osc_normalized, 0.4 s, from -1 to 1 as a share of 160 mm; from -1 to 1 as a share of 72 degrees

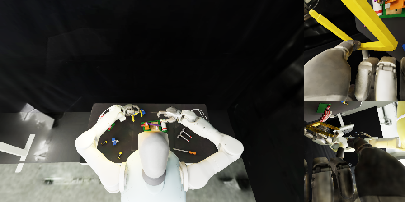R 413 -59 327, -13 79 -60, -82 -43 -37, 19, tips -35 -82 200, -31 -105 199, -18 -76 102, 2 -77 94, 20 -85 82. L 537 105 216, -20 -87 -45, 80 12 -59, 10, tips -42 90 191, -41 107 192, -20 77 100, 0 79 94, 18 86 83. Camera -91 25 1366, 54 -2 -84, -2 -100 1

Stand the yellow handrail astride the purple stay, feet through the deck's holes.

[-0.001, 0.001, 0.003, 0.001, -0.001, 0.002, 0.58, 0.000, 0.000, 0.000, 0.000, 0.000, 0.000, 0.000, 0.000, 0.000, 0.000, 0.000, 0.000, 0.000, 0.000, 0.000, -0.329, -0.519, 0.196, -0.215, 0.074, -0.240, 1.00, 0.000, 0.000, 0.000, 0.000, 0.000, 0.000, 0.000, 0.000, 0.000, 0.000, 0.000, 0.000, 0.000, 0.000, 0.000]
